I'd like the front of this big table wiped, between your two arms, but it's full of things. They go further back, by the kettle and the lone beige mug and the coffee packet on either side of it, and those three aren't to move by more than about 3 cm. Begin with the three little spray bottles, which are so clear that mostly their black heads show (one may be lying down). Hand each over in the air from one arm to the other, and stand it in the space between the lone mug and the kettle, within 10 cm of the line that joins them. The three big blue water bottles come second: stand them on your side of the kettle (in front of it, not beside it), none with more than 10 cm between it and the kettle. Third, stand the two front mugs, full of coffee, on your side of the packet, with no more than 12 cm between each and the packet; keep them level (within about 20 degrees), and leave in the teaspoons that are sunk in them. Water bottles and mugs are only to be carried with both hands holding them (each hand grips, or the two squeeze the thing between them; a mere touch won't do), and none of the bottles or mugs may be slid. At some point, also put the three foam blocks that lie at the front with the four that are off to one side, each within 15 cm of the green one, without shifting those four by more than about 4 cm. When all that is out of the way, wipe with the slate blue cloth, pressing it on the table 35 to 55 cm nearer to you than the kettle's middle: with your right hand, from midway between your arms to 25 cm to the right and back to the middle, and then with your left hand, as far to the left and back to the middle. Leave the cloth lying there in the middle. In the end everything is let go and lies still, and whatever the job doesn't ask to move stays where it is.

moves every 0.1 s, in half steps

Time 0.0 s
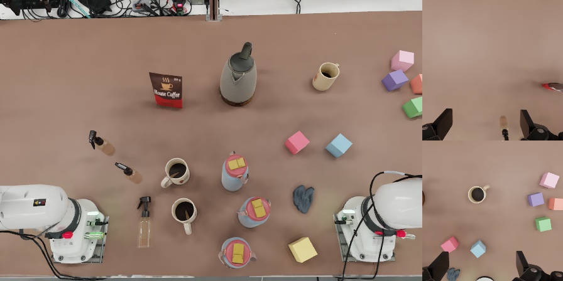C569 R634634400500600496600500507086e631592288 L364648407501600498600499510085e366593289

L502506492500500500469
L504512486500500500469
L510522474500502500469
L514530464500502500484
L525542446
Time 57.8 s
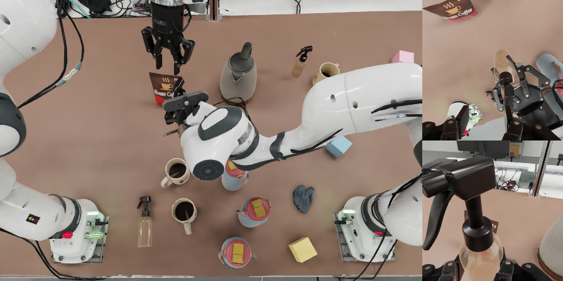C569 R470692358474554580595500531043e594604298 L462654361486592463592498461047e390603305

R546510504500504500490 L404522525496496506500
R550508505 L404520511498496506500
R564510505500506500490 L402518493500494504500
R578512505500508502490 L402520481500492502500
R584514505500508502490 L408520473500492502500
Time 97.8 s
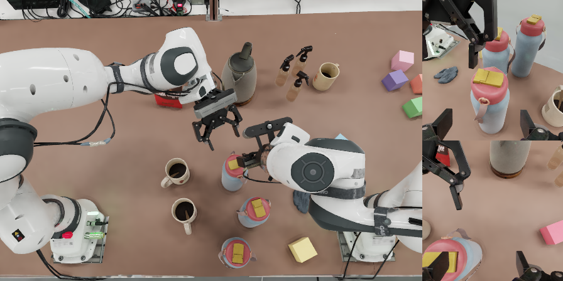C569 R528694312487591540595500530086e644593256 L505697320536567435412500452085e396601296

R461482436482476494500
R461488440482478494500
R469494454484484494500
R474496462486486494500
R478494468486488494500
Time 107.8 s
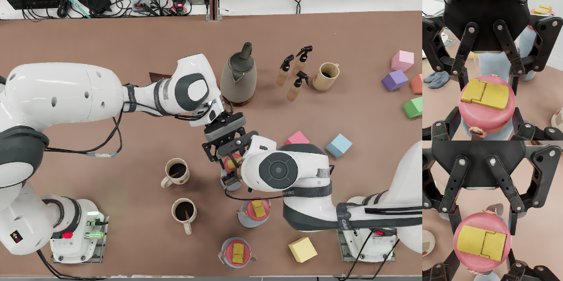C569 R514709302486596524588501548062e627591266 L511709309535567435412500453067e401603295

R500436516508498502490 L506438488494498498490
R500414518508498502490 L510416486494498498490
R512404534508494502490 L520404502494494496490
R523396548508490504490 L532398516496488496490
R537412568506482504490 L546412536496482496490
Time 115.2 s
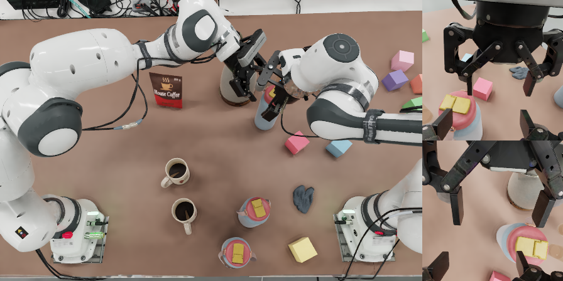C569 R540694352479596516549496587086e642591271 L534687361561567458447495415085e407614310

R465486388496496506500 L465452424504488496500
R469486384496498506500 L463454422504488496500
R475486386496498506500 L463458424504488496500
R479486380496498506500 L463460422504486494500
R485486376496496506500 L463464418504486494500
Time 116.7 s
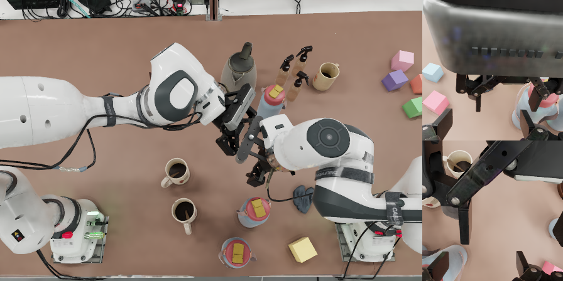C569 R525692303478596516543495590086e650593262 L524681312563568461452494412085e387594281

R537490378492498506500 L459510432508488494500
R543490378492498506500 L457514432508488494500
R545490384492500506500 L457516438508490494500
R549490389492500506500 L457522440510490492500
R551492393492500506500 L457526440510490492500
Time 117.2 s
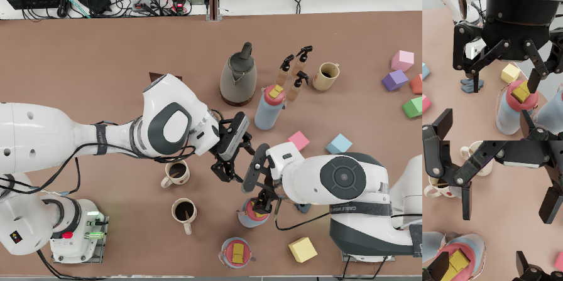C569 R528692285477596515541496591086e657596260 L521686296564567463455494411085e383593274

R551492405492500506500 L459526448510490492500
R549494419492500506500 L459526454512490494500
R547494433490502504500 L460524464512492494500
R543494444490502504500 L462520472510492494500
R538494454490502504500e558530489 L466512486510492494500
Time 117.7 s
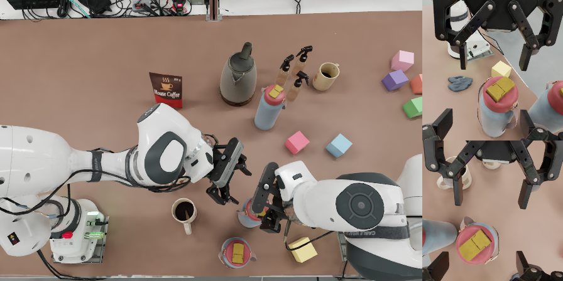C569 R531691275477596514540496592086e663598259 L517693283564568464456494411085e381592270

R536496456492502504500e556530489 L468508494510492494500
R536496456492502504500 L472504498510492492500
R536496460492502504500 L472502500510492492500
R534496464492502504500 L474502504510492494500
R532496468492502506500 L474500508510492494500
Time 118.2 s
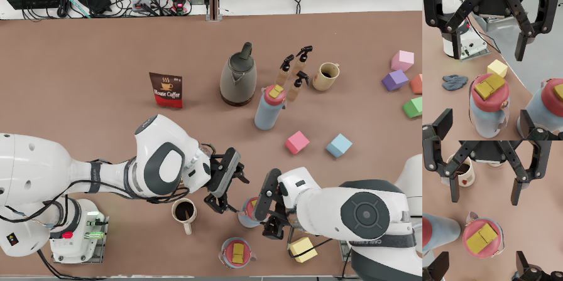C569 R533691271477596514540496592086e664599258 L516696279565567464456494410085e381592269

R532496472492502506500 L474500508510492494500
R530496474492502504500 L474500508510492494500
R530496474492502504500 L474502508512492494500
R528496474492502504500 L476498512512494494500
R528496474492502504500 L476496516510494494500
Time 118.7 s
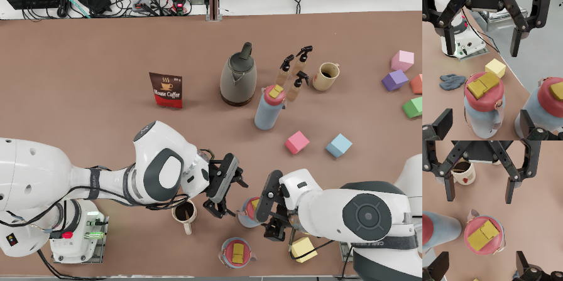C569 R534692270477596513540497592086e666600258 L516698276565567465457495410085e381592269

R524494480494502506500 L478492522510494496500
R516488488496500506500 L478492524510492496500
R508486496498500506500 L478490524510492496500
R502488500 L478490524510492496500
R498492502 L480490518508494496500
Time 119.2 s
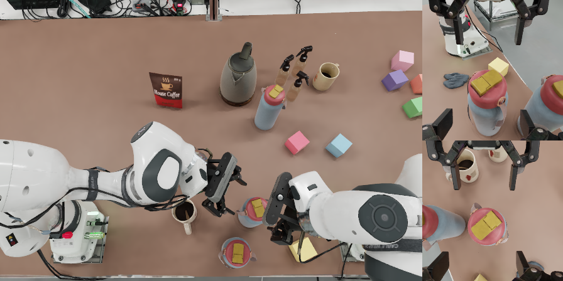C569 R537691268474596511541500591086e671603258 L515698278566568468459498409085e380592268

R496498502 L484492510506498496500
R494502500 L490494504
R494502500 L496498502
R494502500
R494502500 L504502502
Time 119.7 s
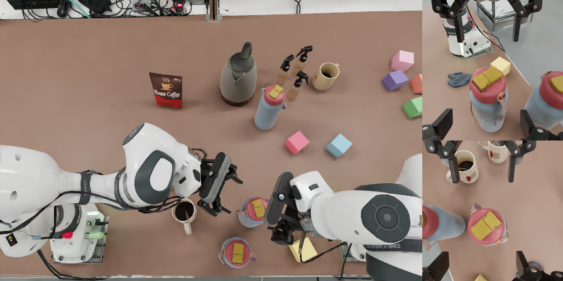C569 R537690268474596511541500591086e672603258 L512696279568567470459501409085e376592266

R494502500 L506502502
R494502500 L506502500
R494502500 L506504500
R496502500 L506504498
R496502498 L506504498
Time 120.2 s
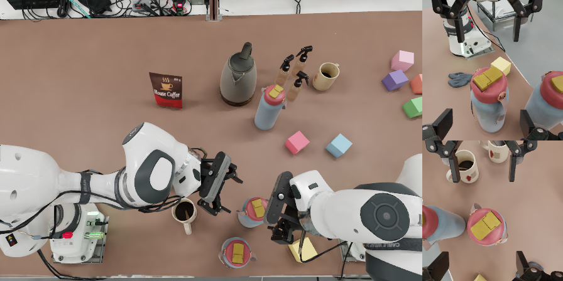C569 R537690268474596511540500592086e672603258 L512696279568567470459501409085e376592266

R494502498 L506504498
R494500498 L506504500
R494498498 L506504500
R496496498 L506504500
R496498500 L506502500
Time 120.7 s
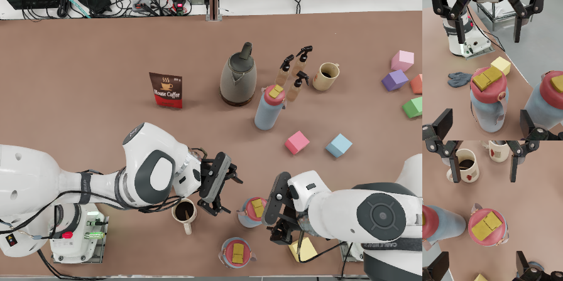C569 R537691268475596511540500592086e671602258 L512697279567568470459500409085e377592266

L506502500
L506500500
L506498500
hold
hold
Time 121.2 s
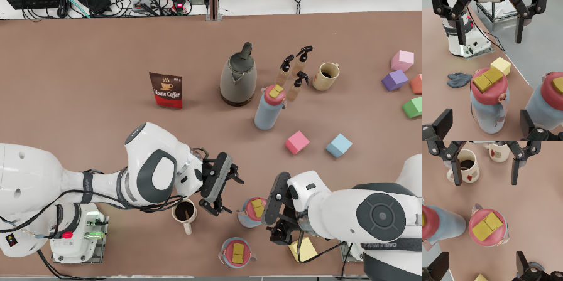C569 R537691268475596511540500592086e670602258 L513697279567567470459500409085e378592267

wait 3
R498506502 L502504498
R496512504 L506508498
R492528508 L520518492
R488546512 L532528486
R486562514 L544538480
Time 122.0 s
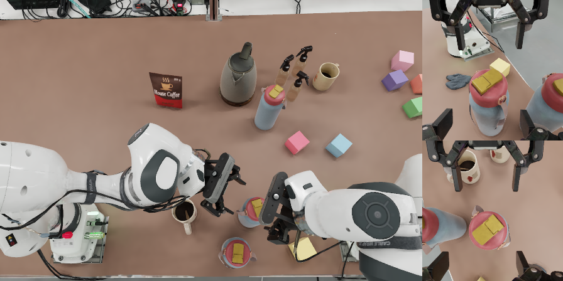C569 R535693268474596510540501592086e668601258 L515698278568567469458499409085e380592268

R488568514 L548544481
R490560512 L544540482
R494552510 L538534486
R496542508 L532526490
R498532508 L524518492
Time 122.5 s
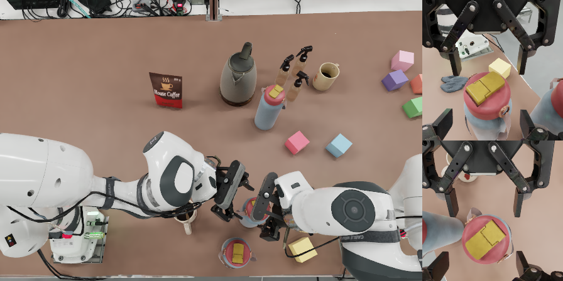C569 R532702270475596509541502591086e660597259 L521705275567567468458499409085e389594273

R500528506 L520514492
R502526506 L518512492
R502526506 L516512492
R502522508 L514512494
R502524508 L514512494
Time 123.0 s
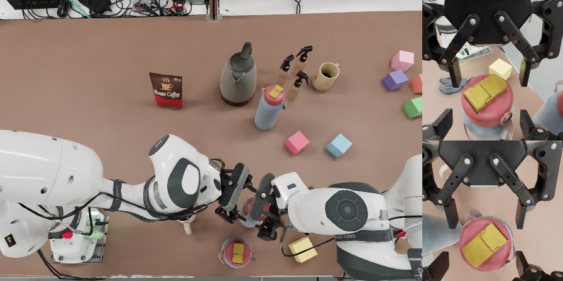C569 R531706270475596509541502591086e657596259 L524707274567567468458499409085e393596275

R502524508 L514512492
R504520506506500500500 L512510494
R506516506506500500500 L508506494
R506510506506500500500 L504502496
R506508506506500502500
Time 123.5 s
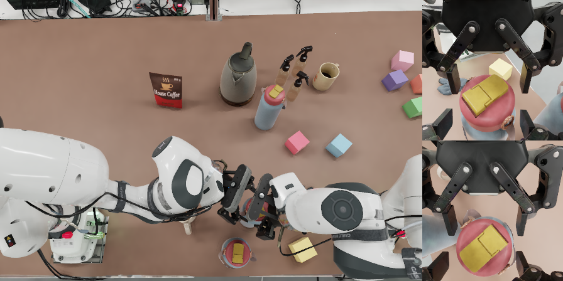C569 R531708270475597509541502591086e654595259 L526709273567567468458499409085e395596276

R506506504506500502500
R506506504506500502500
R508506504506500500460 L502500498502496500460
R506502506504500500460 L502500498500498500460
R504500506504500502460 L500500500500498500460
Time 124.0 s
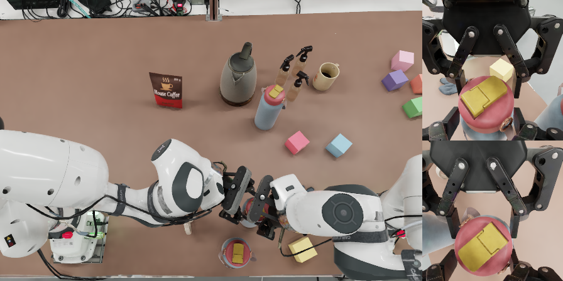C569 R531709270475596510540501591067e654595259 L526708273568567470459500409068e395596275

R502496506504500502460 L500500502500500500460
R502496506502500502460 L500502500500500500460
R502496506502500502460 L500502500500500500460
R502496506502500502460 L500502500500500500460
R502496506
R502496506
R502496506
R502496506
R502496506
R502496506
R502496506
R502496506
R502496506
R502496506
R502496506
R502496506
R500492506 L502496500
R498486506504500504490 L504492498498500498490
R496472508504500506490 L506476498
R494458508504500508490 L508462498
R492434510506500508490 L510438496496500496490
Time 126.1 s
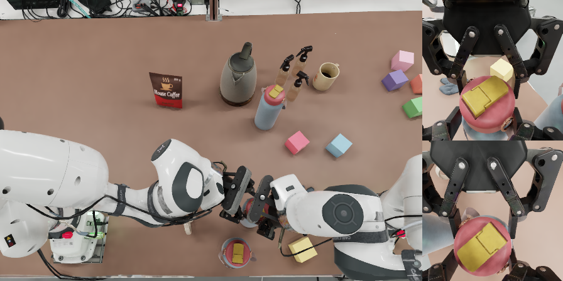C569 R531709270475596510540501591066e655595258 L526708273568567470459500409065e395596275

R490412510506500510490 L512416496496500494490
R480396522506498510490 L502400508496498494490
R470388534504496510490 L492392520494496494490
R453404559502494512490 L476408544494494496490
R439422579502492512490 L461426564492492496490
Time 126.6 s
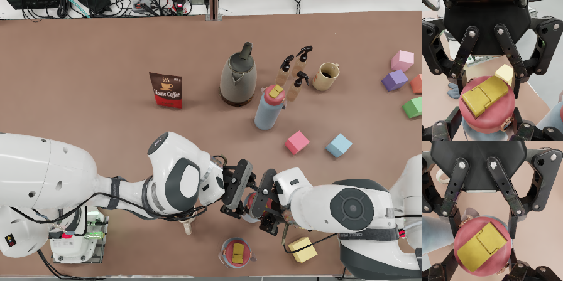C569 R531700274475596512539499592066e659597258 L526700277569566472461502408065e390595273

R441440575500494510490 L463444560492494498490
R441454581500494508490 L463458566494494498490
R439464585500492506490 L461468570494494500490
R441470575498492506490 L463474562494494500490
R443470583498492506490 L463474568494494500490
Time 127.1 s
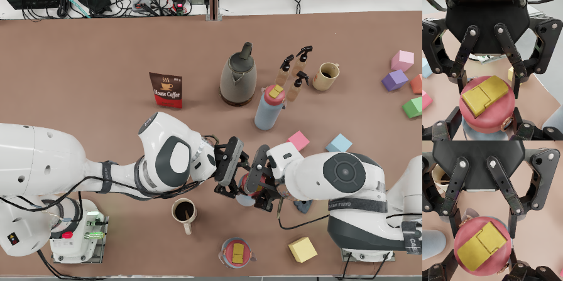C569 R528697288473596511535499593066e656595260 L522697291571565475465502406065e386593273

R443470589498492506490 L465474576494492500490
R447470579500494506490 L469474566496494500490
R449470585500494506490 L471474572496494500490
R453470589500492506490 L475474578496494500490
R457470582500494506490 L479474568496494500490
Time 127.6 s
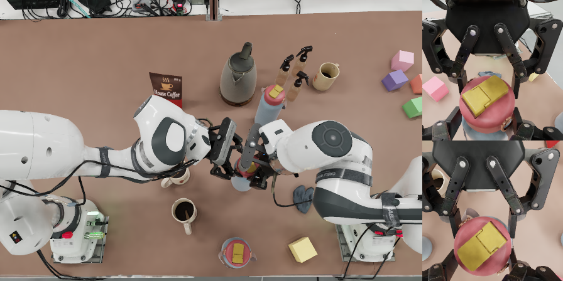C569 R524697303472596510531499595066e649593264 L519697305572565478469501405065e385593275

R461470590500492506490 L483474576496494500490
R465474594500492506490 L487476582496494500490
R469476584500494504490 L491478572496496500490
R473480590500494504490 L497482578496496500490
R477482594498494502490 L501486582496496502490
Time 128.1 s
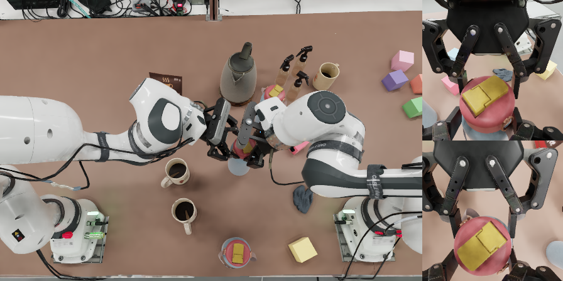C569 R522696317470595509527499596066e644592268 L517696319574565481474502404065e385594278

R479484584498494502490 L503488572496496502490
R483486590498494502490 L505488578496496502490
R483486594498492502490 L507490582496494502490
R483486584498494502490 L507488572494496502490
R485486588498494502490 L507488578494496500490
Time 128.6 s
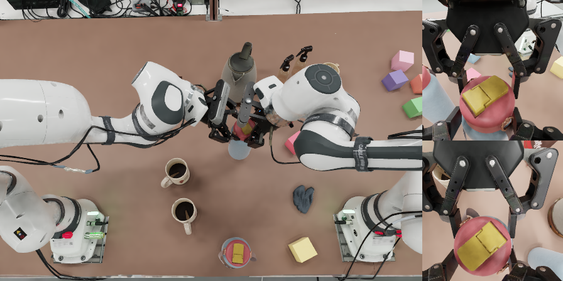C569 R523696332470595509523498597066e639591273 L517696334574565485478503403065e388595284

R485486592496494502490 L509488582492494500490
R485486580496494502490 L509488568492496500490
R487486586494492502490 L509488574492494502490
R487486590494492502490 L511488578492494502490
R489486592494492502490 L513488580490494502490
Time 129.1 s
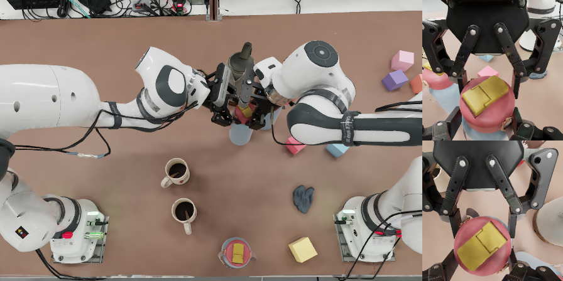C569 R525696347470595508519498598066e634591277 L519696349575565489482504402065e392598291

R489488592494492502490 L513490582492494500490
R487498574494494502490 L511500564492496500490
R485508558494496504490 L509510548492498502490
R482516536494498504490 L506518526492500502490
R480522524496498504490 L504522514492500502490
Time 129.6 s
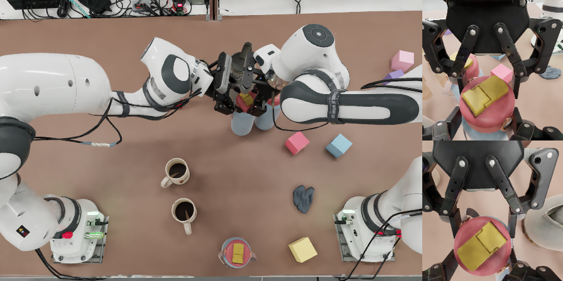C569 R526700358471596506516499599066e628591281 L520700360575565490485502401065e396601297

R478520516 L502522508494500502490
R476518514498498506490 L500518504
R476512512498498506490 L500512504
R476506510500498508490 L502508502
R478504510500498508490 L504504500
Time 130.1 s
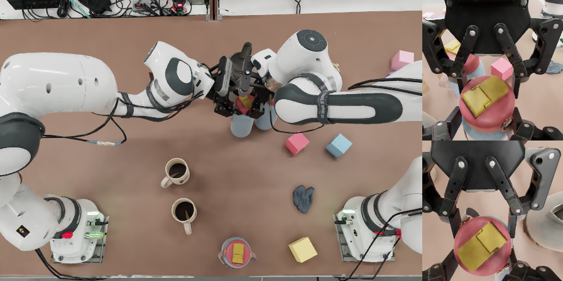C569 R526706359472596505516499599066e623592283 L520706361574567490485501401065e398603299

R478502508500498508490 L504504500
R478504508500498508490 L504504498496500496490
R480504506500498508490 L504504498496500496490
R480504506500498508490 L504506498496502496490
R480504506500500508490 L504506496494502496490
